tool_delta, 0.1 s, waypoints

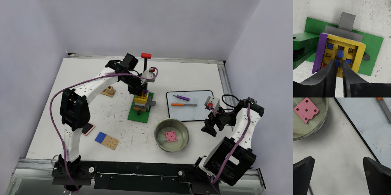R 299 781 356, -61 69 39, 53 -1 85, 76. L -25 797 537, 62 78 3, 6 -2 -100, 9. Camera 935, 1 84 54, 100 -1 0

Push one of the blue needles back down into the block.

R500500500499500500501 L495498506501502500491
